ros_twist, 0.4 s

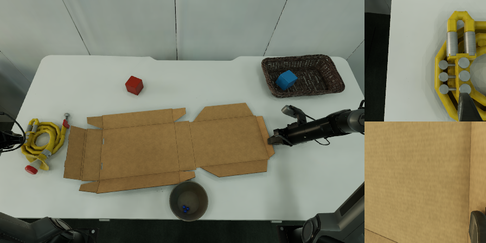R 317 -310 23, 12 56 -82, 7 -83 -56, 4. L 308 560 99, 49 -1 -87, 0 -100 1, 28. Camera -1 17 750, 49 -1 -87, -2 -100 0

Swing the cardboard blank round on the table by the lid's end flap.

right_twist: {linear: {x: -0.045, y: -0.068, z: 0.004}, angular: {x: -0.24, y: -0.02, z: -0.11}}
right_gripper: {position: 0.000}
left_twist: {linear: {x: 0.001, y: -0.001, z: -0.001}, angular: {x: 0.00, y: 0.00, z: 0.00}}
left_gripper: {position: 0.029}
